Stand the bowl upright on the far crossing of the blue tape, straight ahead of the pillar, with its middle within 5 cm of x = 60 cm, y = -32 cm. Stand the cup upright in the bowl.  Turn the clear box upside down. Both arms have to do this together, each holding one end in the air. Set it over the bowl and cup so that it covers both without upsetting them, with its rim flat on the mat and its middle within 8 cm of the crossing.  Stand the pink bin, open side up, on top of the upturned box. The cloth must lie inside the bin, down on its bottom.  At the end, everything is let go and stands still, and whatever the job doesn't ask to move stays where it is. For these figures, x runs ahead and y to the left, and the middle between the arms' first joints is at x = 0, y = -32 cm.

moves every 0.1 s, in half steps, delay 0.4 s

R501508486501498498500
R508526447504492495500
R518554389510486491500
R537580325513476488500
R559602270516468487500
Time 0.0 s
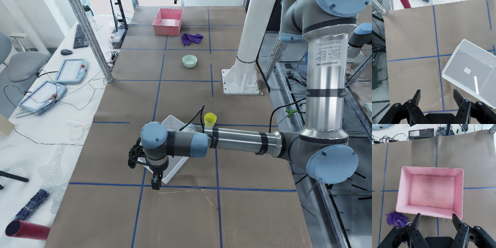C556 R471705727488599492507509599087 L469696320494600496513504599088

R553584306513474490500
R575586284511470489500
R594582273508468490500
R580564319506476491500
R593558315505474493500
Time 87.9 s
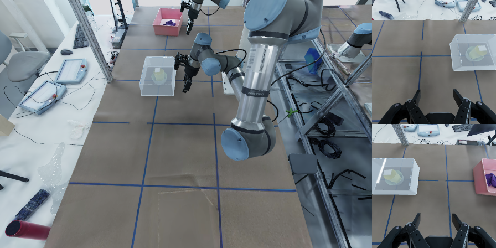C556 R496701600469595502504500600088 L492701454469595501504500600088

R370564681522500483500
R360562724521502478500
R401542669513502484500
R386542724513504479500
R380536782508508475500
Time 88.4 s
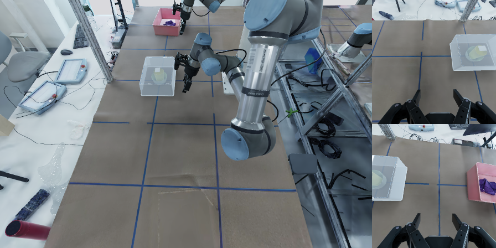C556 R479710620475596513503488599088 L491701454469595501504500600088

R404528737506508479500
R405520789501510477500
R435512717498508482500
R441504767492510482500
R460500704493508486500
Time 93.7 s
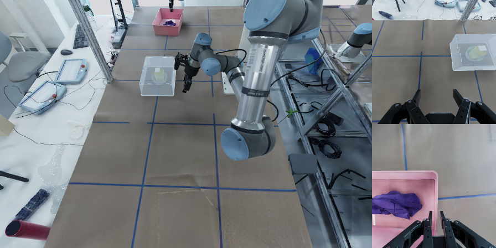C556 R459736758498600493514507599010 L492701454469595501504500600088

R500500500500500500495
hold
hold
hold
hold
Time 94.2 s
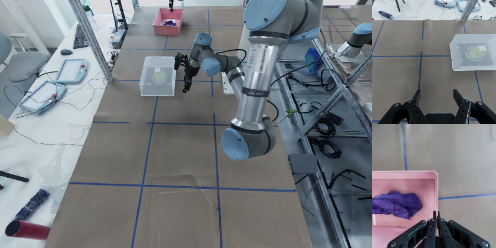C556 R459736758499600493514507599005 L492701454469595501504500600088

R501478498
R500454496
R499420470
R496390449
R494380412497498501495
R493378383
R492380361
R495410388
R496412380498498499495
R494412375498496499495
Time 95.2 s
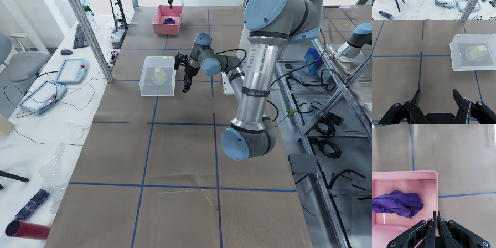C556 R458723750499600493514507599005 L492701454469595501504500600088

R492404361
R491396348497496501495
R493420381
R493416377
R491418380497496501495
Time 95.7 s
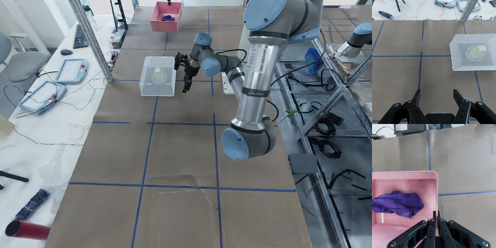C556 R456708731499600492512508599005 L492701454469595501504500600088

R490412373
R491422387
R493434403
R496454434
R497470458
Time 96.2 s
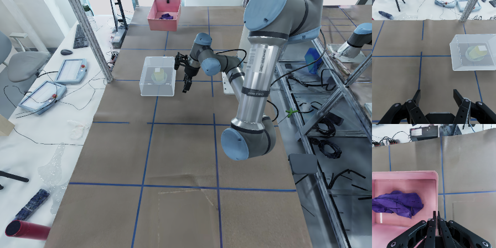C556 R455696712499600491511509599005 L492701454469595501504500600088

R498482478
R500490489
R500494494
R500496496
hold
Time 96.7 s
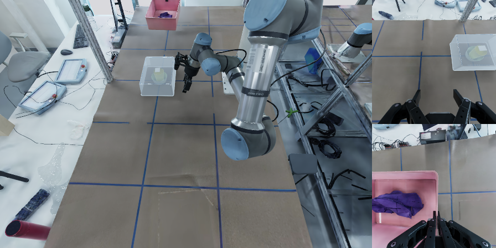C556 R454688700499600490510510599005 L492701454469595501504500600088

hold
hold
hold
hold
R493502486
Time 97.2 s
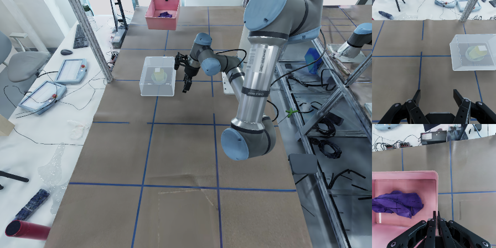C556 R454687699499600490510510599005 L492701454469595501504500600088

R468510440503498499495
R436520367505496498495
R407534278507494498495
R419530302505494498495
R413540231504494500495
R439532291
R440542212502494501495
R458532275
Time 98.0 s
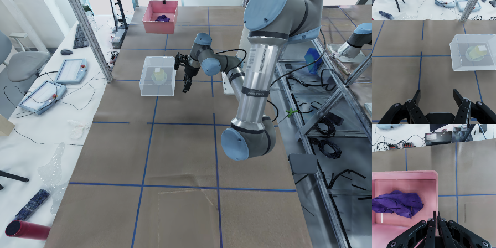C556 R445690679500600492508508599005 L492701454469595501504500600088

R467542192498494499495
R481532260
R497538187496496500495
R503528258
R524530202494498500495
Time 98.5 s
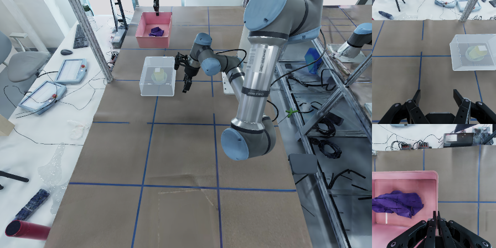C556 R437695645500600493505507600005 L492701454469595501504500600088

R523522273494498500495
R541520239492498499495
R553516241490498498495
R544512298492500499495
R540508335494500500495
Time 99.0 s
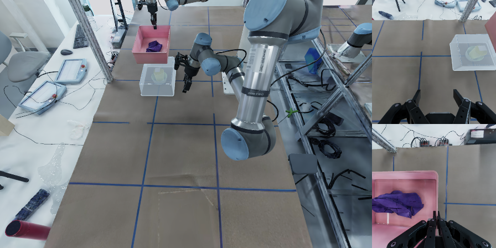C556 R437700600501600491504509599005 L492701454469595501504500600088

R528504397
R517504440
R509502467
R504502484
R501500492
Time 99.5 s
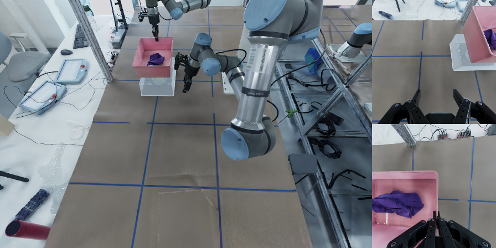C556 R443702572501599487503513599005 L492701454469595501504500600088

hold
hold
hold
hold
hold
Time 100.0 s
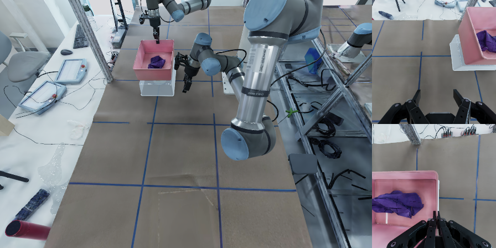C556 R444702568501599487503513599005 L492701454469595501504500600088

R499512502
R499524502
R499536502497500501495
R501542503
R500540504
R501536503
R501528503
R501522503
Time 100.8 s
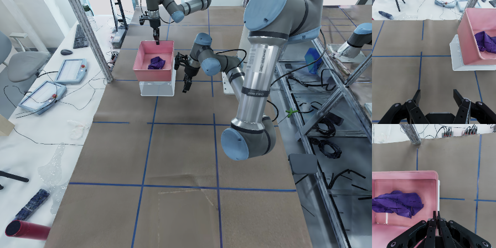C556 R444705568501599486503514599005 L492701454469595501504500600088

R501514503500500500530
R501510503500500500530
R501506503500500500530
R500504504500500500530
R502504505502500501522
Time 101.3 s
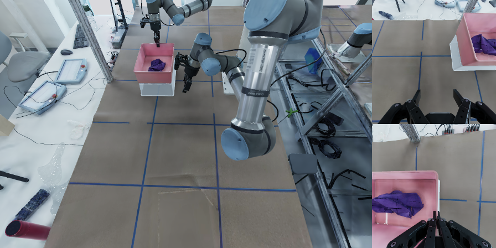C556 R444709568500599485503515599005 L492701454469595501504500600088

R502504505502500501505
R501502503
hold
hold
hold
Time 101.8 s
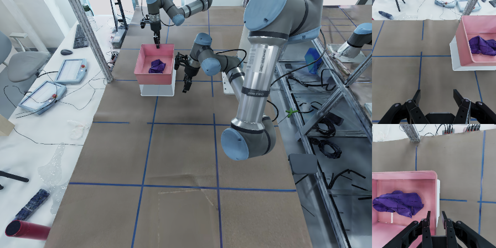C556 R444710568500599486503514599035 L492701454469595501504500600088

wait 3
R500478500
R500458500
R506424513498500499507
R509392527498500499507
R524380555500500500521
R537374581500500500521
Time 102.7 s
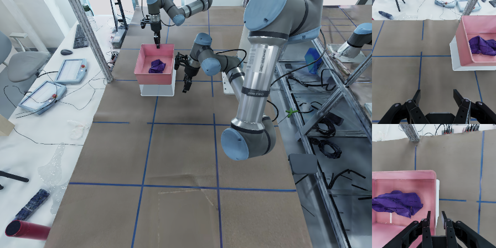C556 R445709568500599486503514599035 L492701454469595501504500600088

R549378603500500500533
R556384619500502500530
R556392619500502500533
R556400615500502500527
R546418596500500500523
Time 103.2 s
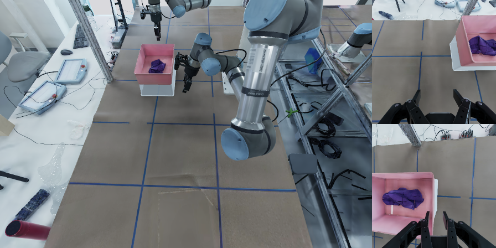C556 R448693575500599486502514599050 L492701454469595501504500600088

R537434579500500500516
R524456553500500500509
R515474534500500500505
R505486519
R502492512
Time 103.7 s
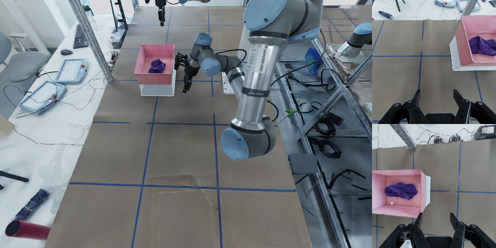C556 R456678591501599486503514599083 L492701454469595501504500600088

R500496506
R498498506
R499498504
hold
hold
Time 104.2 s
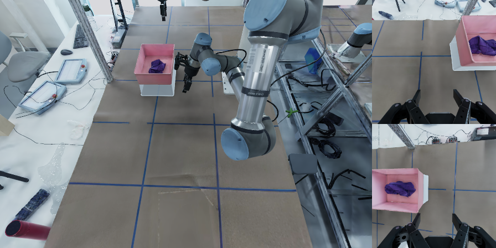C556 R458675595501599486502514599087 L492701454469595501504500600088

hold
hold
hold
hold
hold
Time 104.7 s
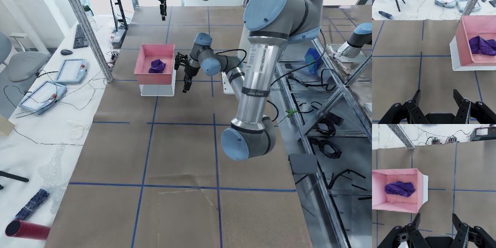C556 R457674595500599486503514599087 L492701454469595501504500600088

hold
hold
hold
hold
hold
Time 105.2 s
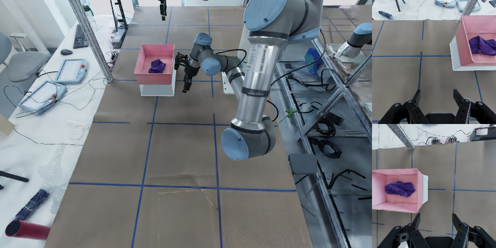C556 R457674595500599486503514599087 L492701454469595501504500600088

hold
hold
hold
hold
hold
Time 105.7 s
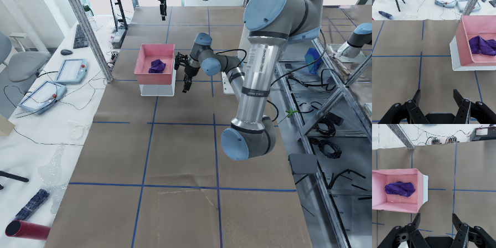C556 R457674595500599486503514599087 L492701454469595501504500600088

done
